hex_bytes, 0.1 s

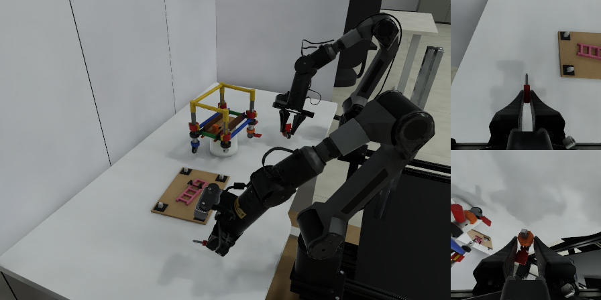R 213 577 1013, -26 87 -42, 95 30 5, 30. L -27 584 525, -51 85 13, 24 0 97, 11. Camera 643, 0 55 84, 100 0 0

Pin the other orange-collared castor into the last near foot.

8008008007FA7FB806CE880081F8077DE7F8808FFF
